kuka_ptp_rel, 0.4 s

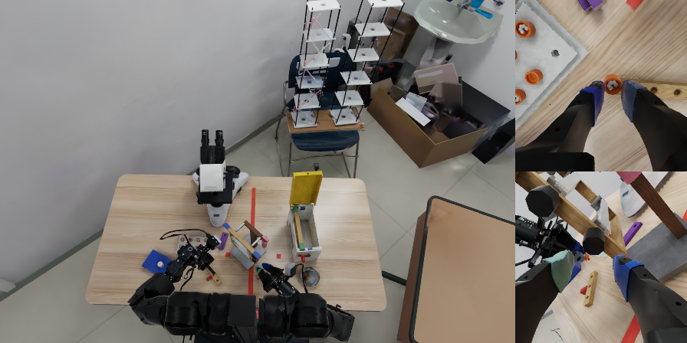R joints 2 36 -66 66 57 33 52, 214 -35 116, 66 75 -2, 52 -48 -70, 35. L joints -18 -47 43 89 -39 -13 52, 251 180 59, 20 -20 -96, -71 -70 0, 15. Camera -104 -26 1325, 52 1 -85, 3 -100 1

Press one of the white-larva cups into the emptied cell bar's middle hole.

R: GRIP(35.7)
L: PTP_REL {A1 6.43, A2 -1.87, A3 0.51, A4 7.25, A5 2.12, A6 5.69, A7 -1.00}
L: GRIP(9.3)
